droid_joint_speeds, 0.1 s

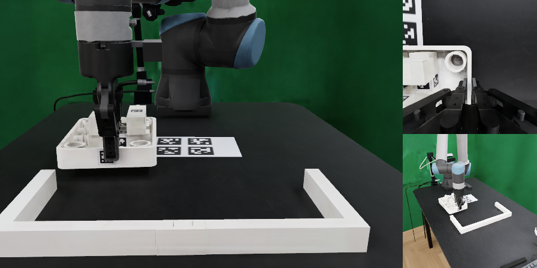R joints -213 -76 125 -139 -90 -123, 457 -140 51, 0 1 -100, 100 0 0, 7. Camera 1030 -74 232, -96 12 -27, 12 99 1

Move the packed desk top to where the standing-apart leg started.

[-0.15, -0.05, 0.07, -0.02, 0.00, -0.15, 1.00]
